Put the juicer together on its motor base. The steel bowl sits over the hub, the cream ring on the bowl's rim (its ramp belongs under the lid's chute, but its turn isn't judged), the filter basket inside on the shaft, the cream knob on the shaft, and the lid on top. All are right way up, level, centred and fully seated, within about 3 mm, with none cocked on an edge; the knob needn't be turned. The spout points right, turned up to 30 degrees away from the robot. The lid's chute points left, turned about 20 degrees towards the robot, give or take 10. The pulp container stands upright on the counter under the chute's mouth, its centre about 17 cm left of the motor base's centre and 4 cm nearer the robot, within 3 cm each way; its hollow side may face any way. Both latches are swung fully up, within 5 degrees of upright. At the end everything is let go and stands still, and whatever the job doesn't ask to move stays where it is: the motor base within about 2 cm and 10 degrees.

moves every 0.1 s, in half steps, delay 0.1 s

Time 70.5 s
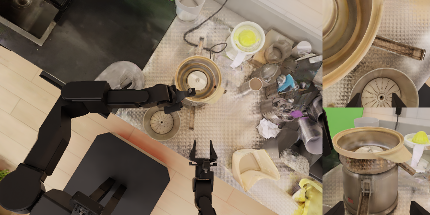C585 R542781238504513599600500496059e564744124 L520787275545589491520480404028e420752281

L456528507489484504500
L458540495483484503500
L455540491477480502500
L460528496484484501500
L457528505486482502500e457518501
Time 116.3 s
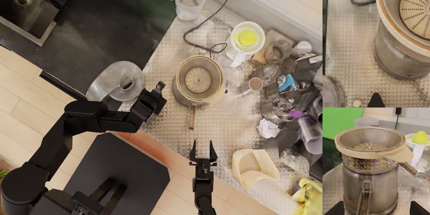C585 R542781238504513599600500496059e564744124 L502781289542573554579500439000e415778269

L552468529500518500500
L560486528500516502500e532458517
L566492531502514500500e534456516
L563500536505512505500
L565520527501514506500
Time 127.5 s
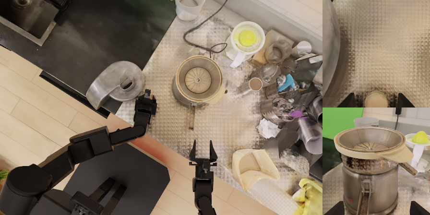C585 R542781238504513599600500496059e564744124 L486845291513572568598500481038e412804237

L500500502500500500490
L498500500500500500490
L498500502500500500490
L498500502500500500490
L498500502500500500490
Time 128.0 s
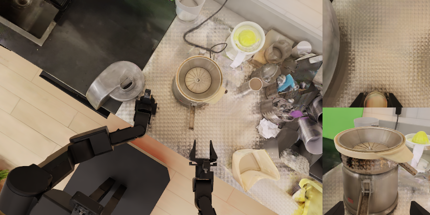C585 R542781238504513599600500496059e564744124 L486845292514572568598500480020e412804237

L498500502500500500491
L498498502500500500495
L498498502500500500495
L498488498500500500495
L497478495500500500505
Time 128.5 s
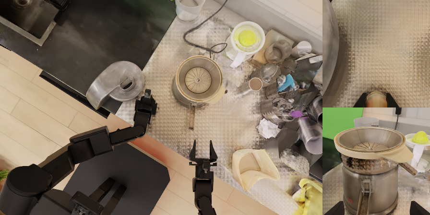C585 R542781238504513599600500496059e564744124 L486845291513573567598500481017e412804237

L496472497
L498470500
L502478502506502501500
L502486502506502501500
L500492500
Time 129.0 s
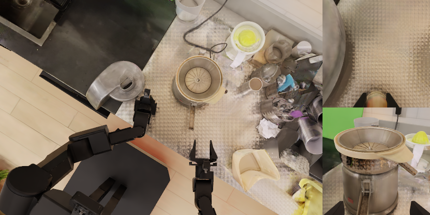C585 R542781238504513599600500496059e564744124 L486841291513574567598499482017e412803239

L500496500
L500494500
L500496500
L500494500
L500496500
L500494500
L500496500
L500494502
L500496500
L500496502
L499472496504508501500
L498450489502514500500
L500412490507520497500
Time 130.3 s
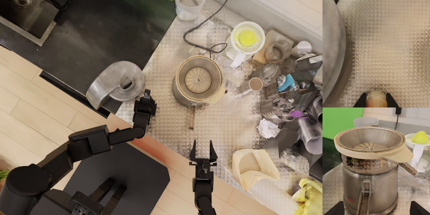C585 R542781238504513599600500496059e564744124 L485839289514575565598500479017e411802241

L502386488509524497500
L510372485507530495500
L516370486507532495500
L523372496509530495500
L531376499507528495500
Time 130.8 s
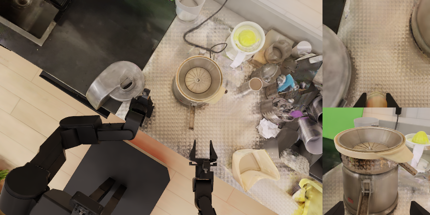C585 R542781238504513599600500496059e564744124 L486814287527575561591500459017e405794255

L538380506505526497500
L541384511505526497500
L546390518507524497500
L547396520504524499500
L553420525502520498500
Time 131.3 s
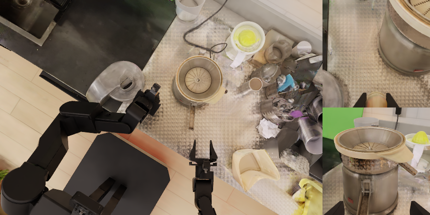C585 R542781238504513599600500496059e564744124 L497787288542574553579500438017e410780268

L558442528503516496500
L561468522500514500500
L534486516500506502500e519462519
L539492520500506500500e519462517
L553502525506512503500
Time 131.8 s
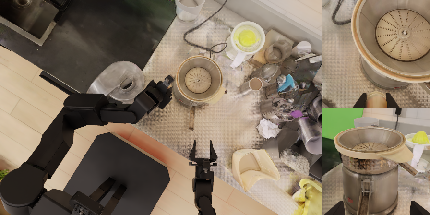C585 R542781238504513599600500496059e564744124 L511774292552572547569498427017e417770274

L562514532501510504500
L544512515497506504500
L541508521500504502500
L554512527500508500500
L566518533498508502500
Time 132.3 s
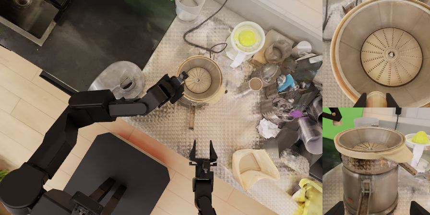C585 R542781238504513599600500496059e564744124 L524775297555572542561500421017e424764274

L541512521
L525526520499500504500
L526538516
L528542515497502504500
L527532506e521486495
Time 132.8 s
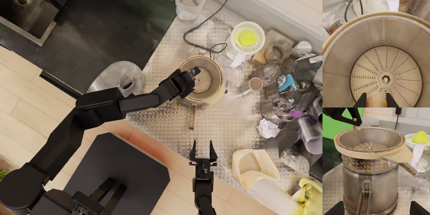C585 R542781238504513599600500496059e564744124 L534780301557572539557500418017e431761273

L518522511
L511520510
L510524500
L509526495
L507526495
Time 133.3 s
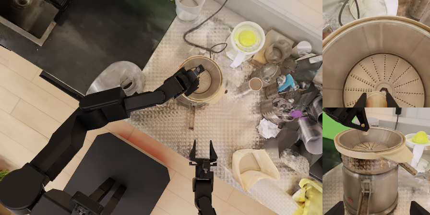C585 R542781238504513599600500496059e564744124 L538784304558572539557499418017e435759272

L505528495
L505528495
L505524493500502502500
L503520492
L501518492e500496502
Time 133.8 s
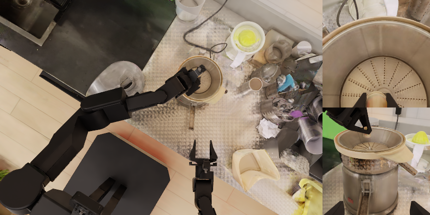C585 R542781238504513599600500496059e564744124 L540786304558571539557499418017e436759271

L499516492e500496502
L496514497503502505500
L495504503
L495506503
L495504503
L495504503
L495504503
L495504503
L495504503
L495504503
